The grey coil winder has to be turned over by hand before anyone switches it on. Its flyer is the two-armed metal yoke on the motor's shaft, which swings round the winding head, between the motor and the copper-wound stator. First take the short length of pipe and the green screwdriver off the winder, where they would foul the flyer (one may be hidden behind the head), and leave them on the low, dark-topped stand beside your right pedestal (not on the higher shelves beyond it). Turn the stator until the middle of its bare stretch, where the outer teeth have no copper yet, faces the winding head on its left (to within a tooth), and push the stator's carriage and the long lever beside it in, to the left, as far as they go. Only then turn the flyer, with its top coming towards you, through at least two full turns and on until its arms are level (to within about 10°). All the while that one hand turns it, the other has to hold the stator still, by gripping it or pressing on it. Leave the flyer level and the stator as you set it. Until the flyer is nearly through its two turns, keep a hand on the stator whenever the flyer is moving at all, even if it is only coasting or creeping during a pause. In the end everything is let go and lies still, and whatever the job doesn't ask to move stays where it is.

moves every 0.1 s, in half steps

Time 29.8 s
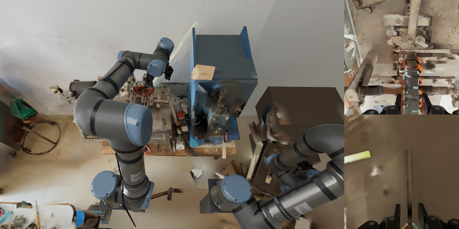C559 R678810314513597520584500446027 L458714431457590500500500400030

hold
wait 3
R500482498 L498498498499500492490
R500464498 L496496498501500482490
R500414494 L492494501499500466490
R502368494 L488492501500500452490
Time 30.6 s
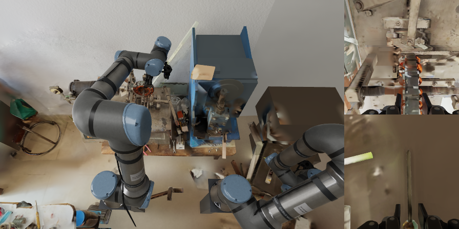C559 R678808314513597520584500446027 L457714431461592500500500400030

R480326504500498500473 L484490501501500442490
R461298515502498500473 L482490501501500436490
R421298537502496500473 L480490502500500432490
R386308558504496498490 L478492502502500432490
R360326574504494498486 L476492502502500430490
